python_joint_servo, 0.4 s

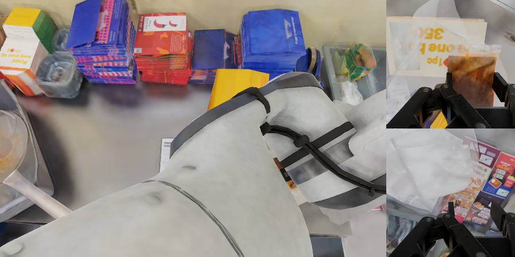R joints -120 -19 63 -131 31 119 -97, 323 -683 251, 16 7 -99, -36 93 1, 52. L joints -81 18 20 -109 -4 126 -83, 303 -235 187, 5 1 -100, -40 92 -1, 55. Camera 152 3 753, 41 1 -91, 4 -100 1
right.servo_j([-2.098, -0.339, 1.100, -2.284, 0.548, 2.077, -1.690])
right.gripper.move(0.052)
left.servo_j([-1.407, 0.314, 0.357, -1.904, -0.068, 2.206, -1.455])
left.gripper.move(0.055)

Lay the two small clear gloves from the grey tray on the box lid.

right.servo_j([-2.095, -0.339, 1.100, -2.284, 0.548, 2.078, -1.688])
left.servo_j([-1.376, 0.391, 0.322, -1.819, -0.140, 2.181, -1.390])
left.gripper.move(0.029)
